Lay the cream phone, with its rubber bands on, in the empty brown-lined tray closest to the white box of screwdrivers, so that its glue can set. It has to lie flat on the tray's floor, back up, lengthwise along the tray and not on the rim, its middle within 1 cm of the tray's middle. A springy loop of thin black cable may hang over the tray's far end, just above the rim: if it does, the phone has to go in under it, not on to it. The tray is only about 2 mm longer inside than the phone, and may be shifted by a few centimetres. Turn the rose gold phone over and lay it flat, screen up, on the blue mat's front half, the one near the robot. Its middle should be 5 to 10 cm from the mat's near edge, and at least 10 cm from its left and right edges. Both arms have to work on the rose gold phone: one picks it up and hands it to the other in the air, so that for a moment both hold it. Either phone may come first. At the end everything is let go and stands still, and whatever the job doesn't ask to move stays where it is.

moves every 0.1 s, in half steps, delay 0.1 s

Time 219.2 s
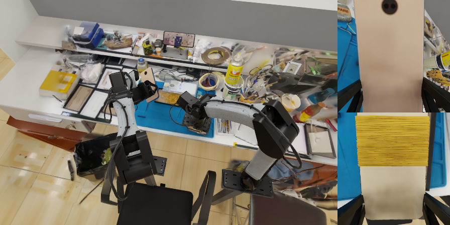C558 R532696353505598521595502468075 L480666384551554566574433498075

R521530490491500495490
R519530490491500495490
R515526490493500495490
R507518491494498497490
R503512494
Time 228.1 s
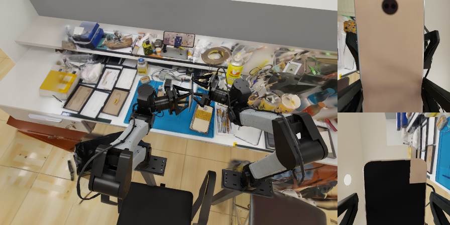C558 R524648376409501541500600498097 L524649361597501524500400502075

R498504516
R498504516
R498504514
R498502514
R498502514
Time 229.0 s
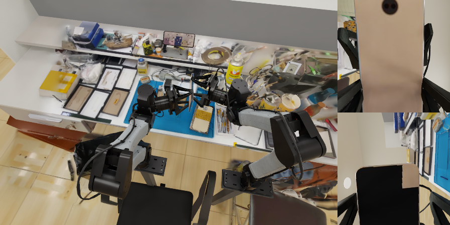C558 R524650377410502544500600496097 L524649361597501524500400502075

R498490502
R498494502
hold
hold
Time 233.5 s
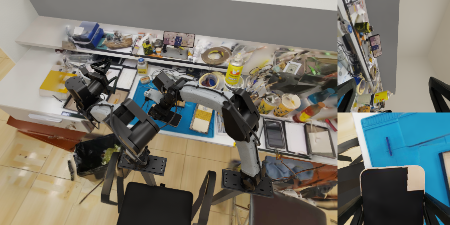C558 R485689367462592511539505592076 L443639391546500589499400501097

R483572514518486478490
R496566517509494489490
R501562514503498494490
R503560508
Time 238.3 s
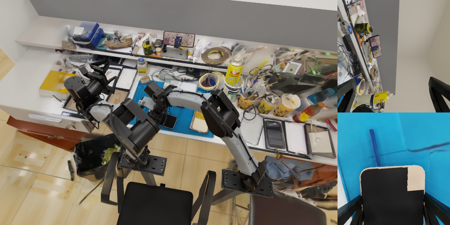C558 R481707372469594512537500593076 L443639391545500589499400501097

R513510495
R513510493
R513510493
R513510493
R513510493
R513510493
R513510493
R513510493
R513510493
R513510493
R513510493
R513510493
R513510493
R513510493
R513510493498500496519
R513510493498500496519
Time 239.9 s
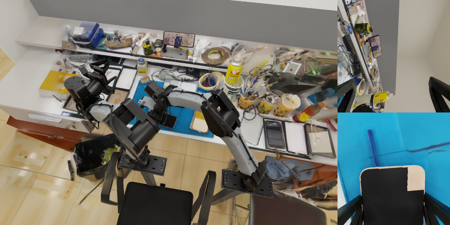C558 R481707373469594513537500593080 L443639391545500589499400501097

R511510491498498496514
R504510477498494496500
R502510480498494496500
R504510477498494496500
R495474487500494500500
R487440493504494504500
R500398502505494506500
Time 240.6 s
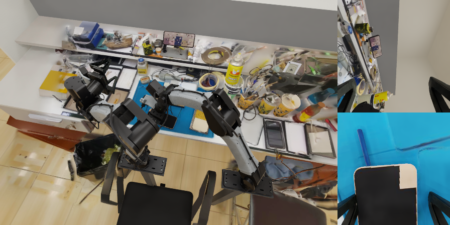C558 R483707374470595513539500592093 L443639391545500589499400501097

R509358511507494507500
R523340530512504515500
R529326549516512522500
R531340549519532524500
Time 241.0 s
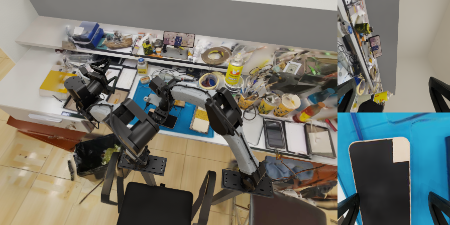C558 R492703374479598508542502591093 L443639391545500589499400501097

R523360544519546524500
R520386532516558520500
R525408524510564517500
R533422525508570515500
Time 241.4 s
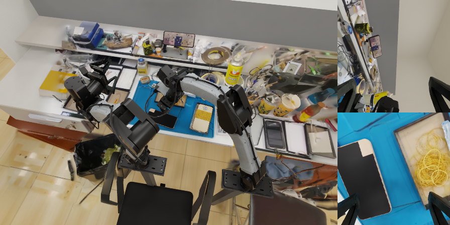C558 R501692382482597519566498575093 L443639391545500589499400501097

R537424528510572515500
R539424530510572515500
R537422530512572515500
R534420535514574515500
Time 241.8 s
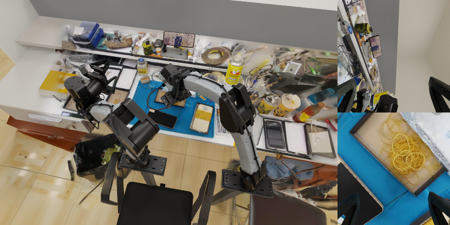C558 R509693387491597523586496550093 L443639391545500589499400501097

R529418541516574514500
R522416552518574516500
R516424559520574516500
R516444553516568514500
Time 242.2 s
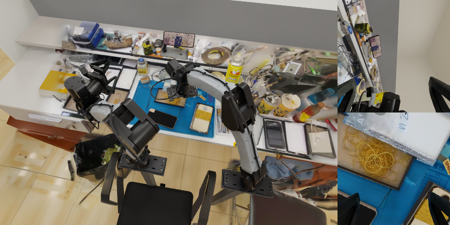C558 R517689393503596527599493514093 L443639391545500589499400501097

R513454545513562513500
R502452536514546515500
R491448531516534514500
R484446520514518515500
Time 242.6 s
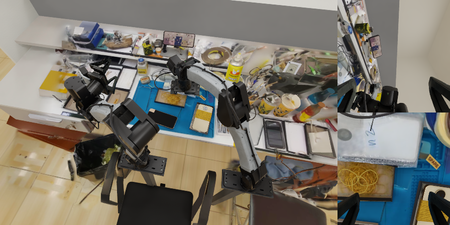C558 R523689399513596526598492482093 L443639391545500589499400501097

R479446514513508513500
R479448508511502513500
R477448509511500513500
R477450509511500513500
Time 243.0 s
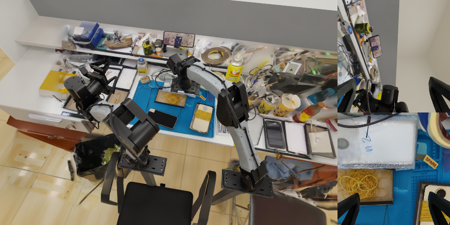C558 R523689399514595527597492478093 L443639391545500589499400501097

R479450508511500513500
R479454506509498511500
R482460502507498509500
R484464500505498508500
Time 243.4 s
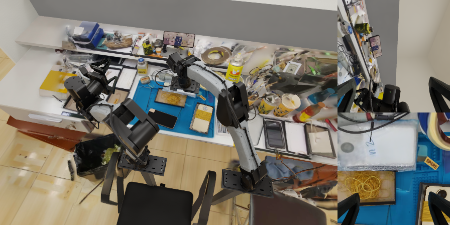C558 R522687401512595530597495477093 L443639391545500589499400501097

R489474495503498506500
R494478497503498506500
R496484498
R498492498
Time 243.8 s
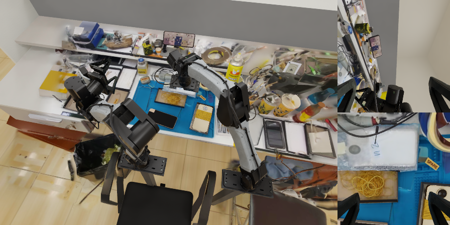C558 R521683401509595531597498477093 L443639391545500589499400501097

hold
R500506498
R500506498
R502506498
R502506498
R502506498
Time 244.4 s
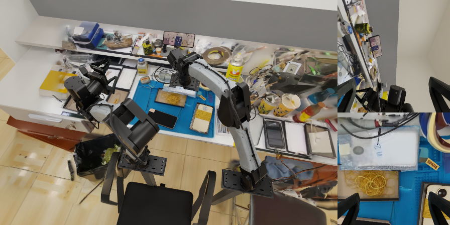C558 R521682401508594532597499477093 L443639391545500589499400501097

R502506496
R502506498
R502506498
R502506498
R502506498
R502504498
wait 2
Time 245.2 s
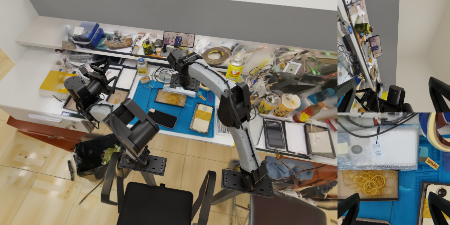C558 R521683401509595531597499477093 L443639391545500589499400501097

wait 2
R506530483494500499460
R515562466486500498460
R516580460480500498464
R510580465480500502481
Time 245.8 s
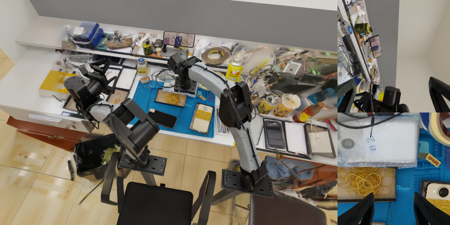C558 R523689398510596527597496478050 L443639391545500589499400501097

R504562479488500503491
R503554488492500503500
R501544494
R504540496
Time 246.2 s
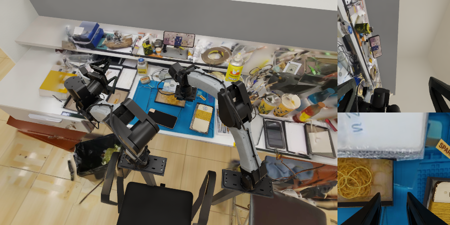C558 R523700394508597522598497478036 L443639391545500589499400501097

R503540494
R504542496
R506544495
R506546495
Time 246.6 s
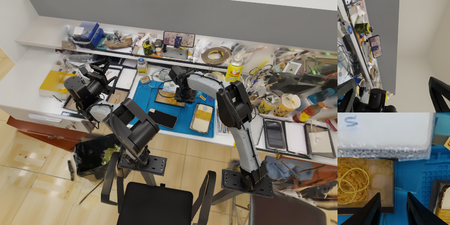C558 R523704394507597523598498478036 L443639391545500589499400501097

R507542493494500497500
R507534493494500497500
R500520504498500498500
R493508513500500502500
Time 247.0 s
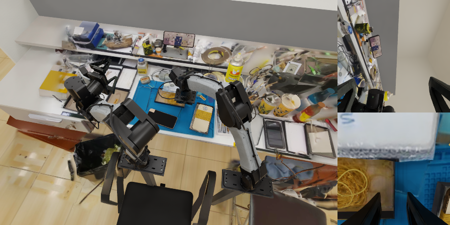C558 R523705394507597523598498478036 L443639391545500589499400501097

R493508513
R493510513
R493508513
R495510513
R495510513
R495508513
R497510510
R499512506
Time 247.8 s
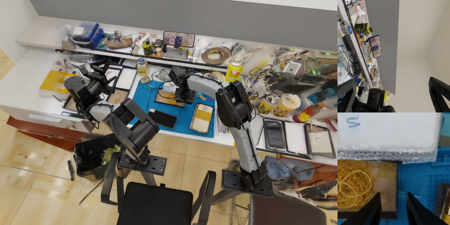C558 R522705395506597524598499479036 L443639391545500589499400501097

R502514502
R504508500
R504502502
hold
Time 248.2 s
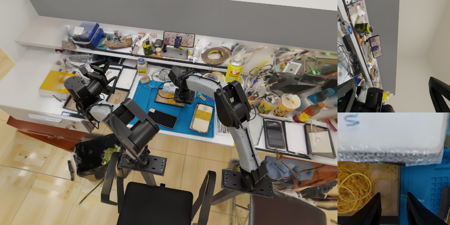C558 R521707395506597523598499479036 L443639391545500589499400501097

hold
hold
hold
hold
R500498500500500500464
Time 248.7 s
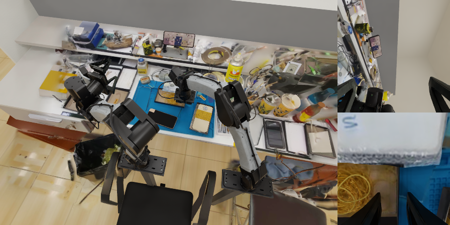C558 R522707396506597523598499479036 L443639391545500589499400501097

R500500498500500500464
R500498500500500500488
hold
hold
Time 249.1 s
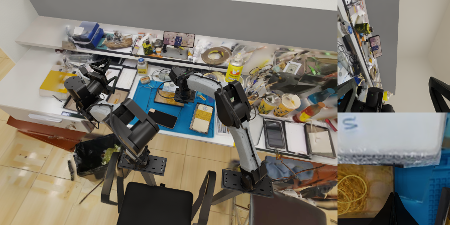C558 R522706396506597523598499478001 L443639391545500589499400501097

hold
R492498485500504498499
R485498471500508498499
R482498460500514498499
R477496450500516498499
R483496456500512498499
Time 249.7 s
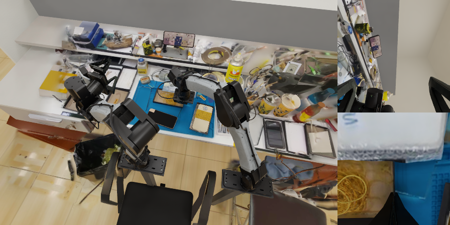C558 R520707394507597523597499475001 L443639391545500589499400501097

R487494455500512498499
R489494453500510496499
R487494451500510496499
R487494457500506498499
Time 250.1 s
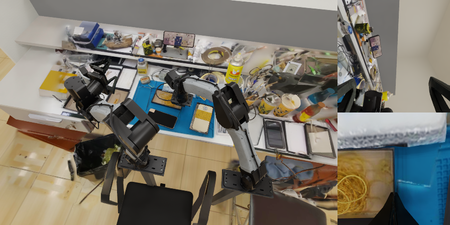C558 R518707391508597524595500468001 L443639391545500589499400501097

R490494459
R492496459498504498499
R489496457
R487496457498504498499
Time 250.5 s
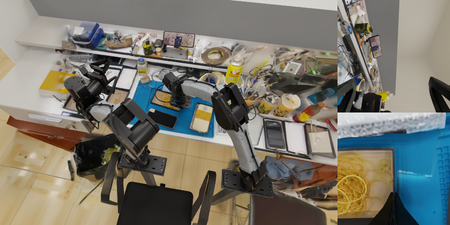C558 R517707389509597524594500465001 L443639391545500589499400501097

R487496457
R490496461
R492496465
R495496468
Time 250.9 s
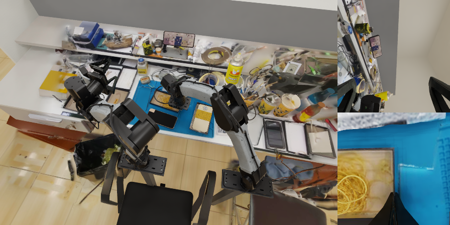C558 R516707387510597524593500463001 L443639391545500589499400501097

R495496468
R495496476
R499496486
R501496494
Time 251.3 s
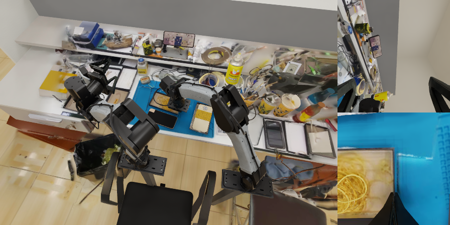C558 R515707384510597523593499462001 L443639391545500589499400501097

hold
hold
hold
hold
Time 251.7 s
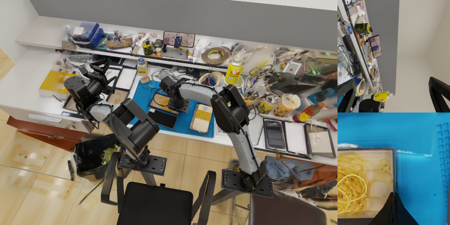C558 R515706383510597523593499463001 L443639391545500589499400501097

hold
R500498502500502500529
R500498502500502500529
R499498506502502500518
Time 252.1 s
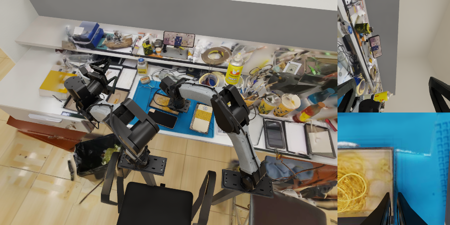C558 R515706382511597522593498464020 L443639391545500589499400501097

R499498508
R499498508
R499498506
R492468515506502503500
R482438524509502507500
R488410537511502507500
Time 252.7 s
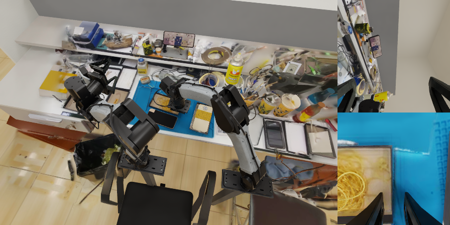C558 R516705382511597521593497464029 L443639391545500589499400501097

R495394545513502509500
R520398572515496504470
R543406598516492500470
R563434622516490498491
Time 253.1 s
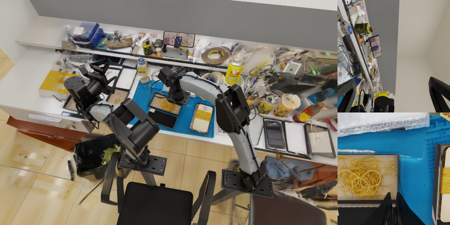C558 R514691387509597524594500466005 L443639391545500589499400501097

R574468627513488493500
R565518596505486487500
R553550565496486484500
R532546537495490487500
